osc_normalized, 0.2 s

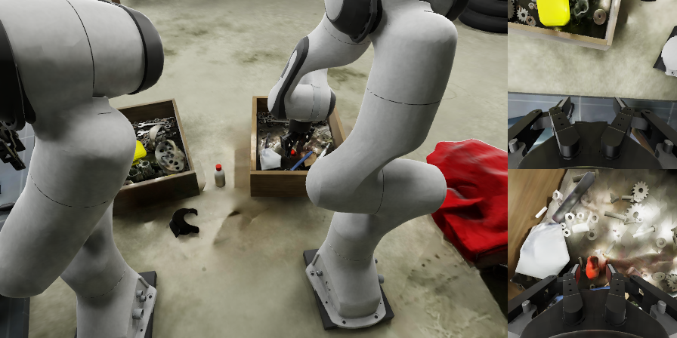R 429 -261 71, 0 9 -100, 44 -90 -8, 44. L 292 503 273, 0 0 -100, -94 -34 -1, 70. Camera -356 -4 794, 70 -10 -71, -14 -99 0

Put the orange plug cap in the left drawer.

[0.001, -0.002, -0.001, 0.000, 0.000, 0.000, -0.02, 0.000, 0.000, 0.000, 0.000, 0.000, 0.000, -0.64]
